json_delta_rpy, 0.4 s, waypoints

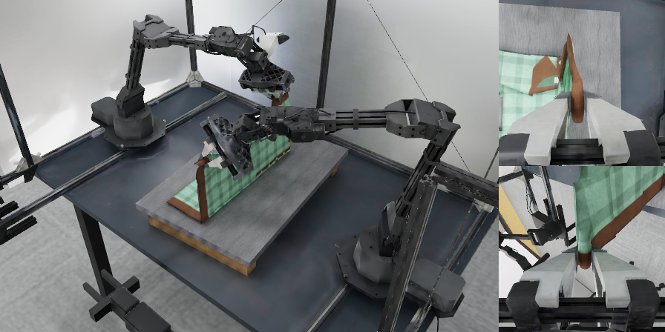R -194 -69 289, -22 68 -70, -6 -73 -68, 12. L 129 -32 294, 47 -19 -86, 7 -97 25, 12. Camera -827 -729 989, 60 50 -62, 64 -77 0

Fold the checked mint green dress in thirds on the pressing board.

{"right": {"position": {"x": 4.3, "y": -42.9, "z": -51.3}, "rotation": {"roll": -4.5, "pitch": 0.1, "yaw": 0.6}, "grip": 0.00}, "left": {"position": {"x": 6.8, "y": -40.9, "z": -56.7}, "rotation": {"roll": 0.2, "pitch": -0.2, "yaw": 0.5}, "grip": 0.00}}
